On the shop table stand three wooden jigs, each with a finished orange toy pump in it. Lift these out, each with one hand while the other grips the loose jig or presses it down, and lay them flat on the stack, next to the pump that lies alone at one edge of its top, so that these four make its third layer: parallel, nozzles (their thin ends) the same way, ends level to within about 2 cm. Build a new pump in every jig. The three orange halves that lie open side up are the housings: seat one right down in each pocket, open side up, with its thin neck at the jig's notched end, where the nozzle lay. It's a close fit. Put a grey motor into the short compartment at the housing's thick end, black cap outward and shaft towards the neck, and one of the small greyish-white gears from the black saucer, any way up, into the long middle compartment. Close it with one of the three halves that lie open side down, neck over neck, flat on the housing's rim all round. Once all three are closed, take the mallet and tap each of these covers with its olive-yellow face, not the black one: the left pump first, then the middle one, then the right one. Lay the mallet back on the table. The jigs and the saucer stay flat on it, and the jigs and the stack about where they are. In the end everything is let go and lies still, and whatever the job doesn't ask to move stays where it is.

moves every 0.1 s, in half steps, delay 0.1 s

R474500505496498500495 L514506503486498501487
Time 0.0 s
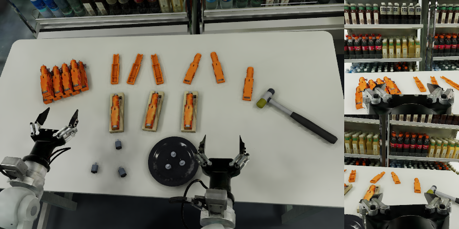C563 R510690326511530595599492491090e528673169 L397684350514522597599500486090e375680189

R448498509494498502495 L526512507472494501487
R403490519490496505487 L555504517456492500464e352482650
R371490525486494505489e456552578 L571510522442490501470e246420768
R349488530486490507483e449554597 L585544516420492510467e279388842
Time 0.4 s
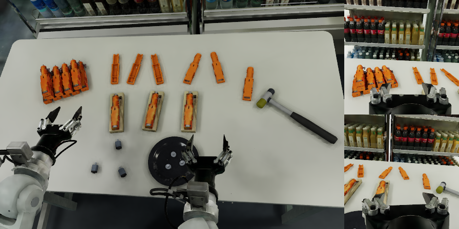C563 R497691328510538592599492493080e523678177 L402686352510539592599493492063e370681201

R347494530486490505488 L590578505397490517481e369372875
R349510530484492505489 L582610498379488524490e453368877
R347520532484490503494e524518687 L574624494367488531500e467280904
R355532532486488501500e476512647 L554608491378492534500e487260863
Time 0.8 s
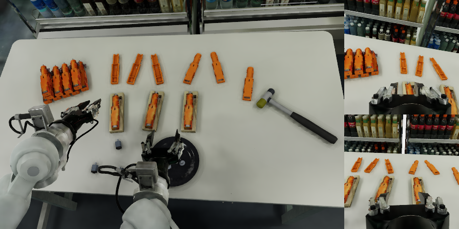C563 R467693333504550587600497498064e518686202 L420692357513565575598482498037e354672238

R357540529486490501500 L520588491390490540500e508260810
R365552525484492503500 L470552496418488540500e508290726
R369556525484492503500e420498570 L442516507450486535500e500332646
R403548519488494501500e451492565 L445492521481490521500e492390575
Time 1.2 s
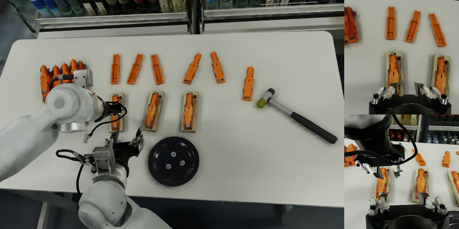C563 R439702338497559581600499504062e507688223 L431706354505593535600493504037e354650275

R431530516494496500500 L473490519500496508500
R468514508 L494502500
R488504503e497496516 Le496486506
Re505498514 Le496486506
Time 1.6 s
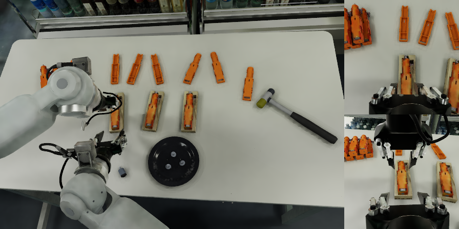C563 R427708340495563578600500507062e500687231 L426705356498595531600499508037e353637283

hold
hold
hold
R501516512 L500518502
R501530522 L498536502
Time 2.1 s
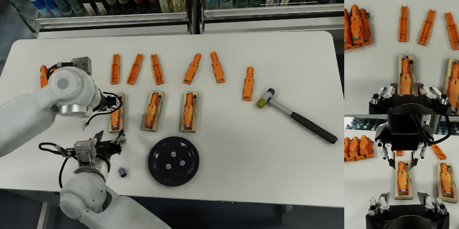C563 R427708341494563578600500507062e501687233 L426705357498595532600499507037e352636284

R503536518e528488539 L496544498e498484508
R502532508e534486542 L500540496e497472512
R502514506 L492518502
L494504502
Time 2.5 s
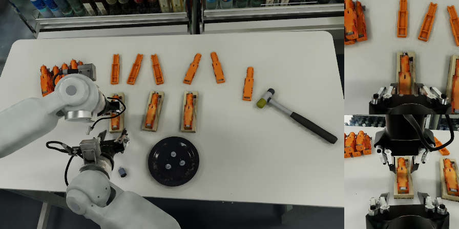C563 R427714344495563578600500507062e505685238 L426712356499595532600499507037e352634285

R500498500500500500467 L498500502500498500473
R500500500500500500467 L498500502500498500473
R500500500500500500478 L498500502500500500482
R500500500500500500485 L498500500500500500487
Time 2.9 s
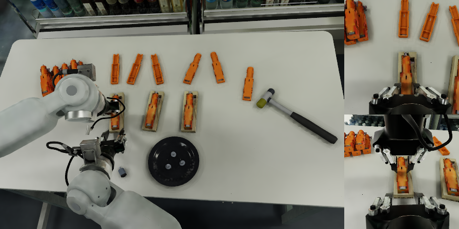C563 R427714344495563578600500507045e506685238 L425713357498595532600500508024e352634285

R500500500500500500485 L500500500500500500487
R500500500500500500485 L500500500500500500487
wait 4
L500488500
L500474500
Re520488533 L488456509500498502490e489452515
Re526482543 L479444517e483438515
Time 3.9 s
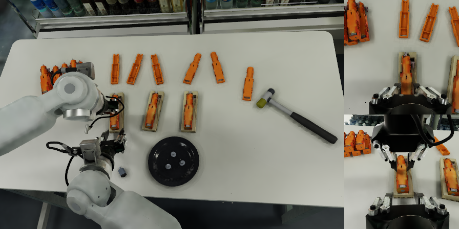C563 R427714344495563578600500506045e506685239 L425710356498595531600500508024e351631285

R500498502500498498517 L436440543504494502490
R498500500500500500517 L407444557502490500490
R500482498500500500513e518482537 L385450568502486500490e459444488
R502464496e525476549 L384450574502486500490e468440492
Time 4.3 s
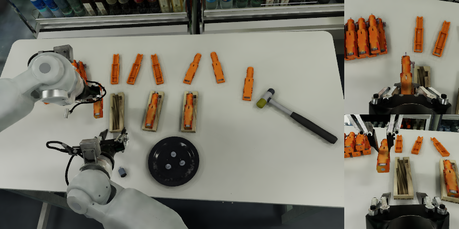C563 R427714343495563578600500507058e509683243 L412699364497595531599499513024e345621285

R544446502502510500500 L374468575500486504490
R584452496500522500500 L374484575502484502490
R604482489500526500500 L375504571500484500490
R603504487500526502500e547500480 L377514568500484500490e502484504
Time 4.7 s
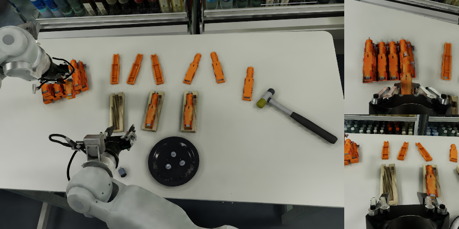C563 R438706343503562578600499496060e513681245 L388694379494595531598500521024e341614284

R583516488498520500500e539498484 L407512553500486500490e506480508
R558514491498514500500 L430510536500492502490
R526508493498508502500 L469504520
R510506495 L486500505
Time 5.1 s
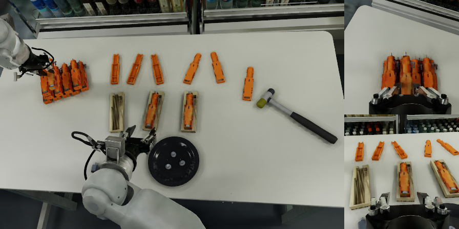C563 R453708342513562577599500484060e519682241 L371696388492595531596499529024e341611285

L500500500
hold
hold
hold
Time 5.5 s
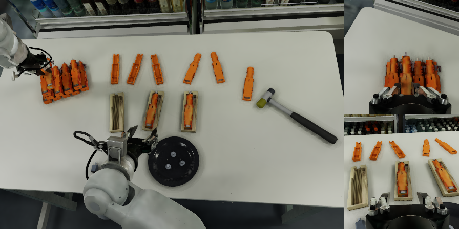C563 R454708341513563577599500483060e519682241 L370696389491595531596499529024e341610285

hold
hold
hold
hold
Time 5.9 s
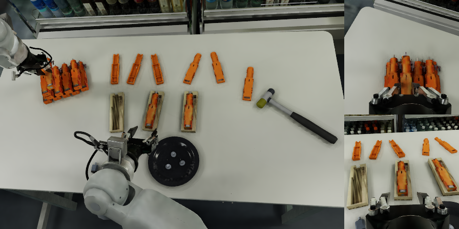C563 R454708341513563577599500483060e520682241 L370696389491595531596499529024e341610285

hold
L502516500
L502530500504500500490
L500534498
L498530494e500492502
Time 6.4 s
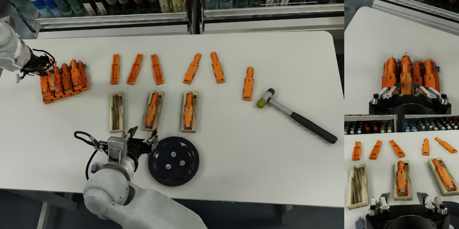C563 R454708341513563576599500483060e520682241 L371699389492594532596499528024e341611285

L498522498e504484506
L492518500
L496508502
L496504502
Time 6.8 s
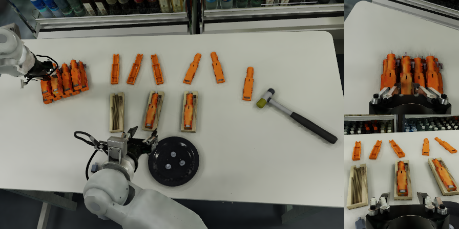C563 R454708341513563576599500483060e520682241 L371704389492594532596499528024e342610285

L496502500500500500514
L496502500500500500507
hold
hold
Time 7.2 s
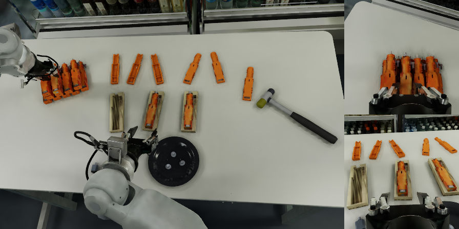C563 R454708341513563576599500483060e520682241 L371704389492594533596499528031e342610285

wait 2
L502476494
L503450488
L551444477502508500500
L600452467502516500500e500470502
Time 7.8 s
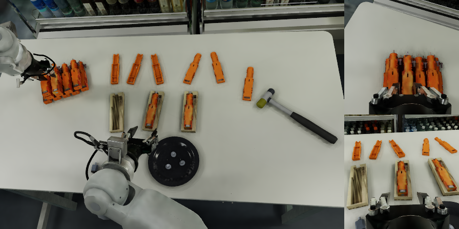C563 R454708341513563576599500483060e520682241 L372699386491594532596500528030e340608285

L636468455500522498500e515478513
L638474455500522500500
L640488451500522500505
L644494450500524500505
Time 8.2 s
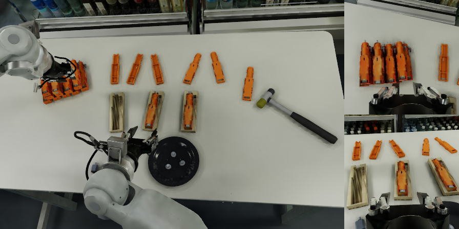C563 R454708341513563576599500483060e520682241 L396694378496594533599499516031e343605287

L642504451498522500505
L638512451498522500500
L636528451500522500500
L632538449500520502500e566536533
